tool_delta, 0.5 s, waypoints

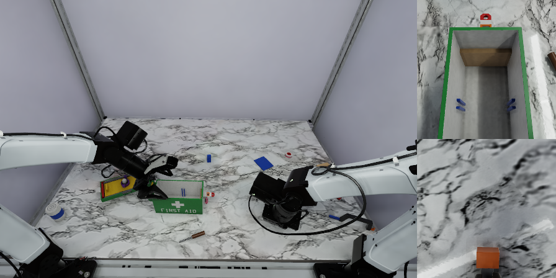R 231 628 335, 10 96 24, 91 1 -41, 7. L -127 534 402, 70 71 -1, -3 1 -100, 87. Camera 643, 1 65 76, 100 -1 0

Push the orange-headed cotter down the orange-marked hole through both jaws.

R504492472505502496493 L523500490499496483444
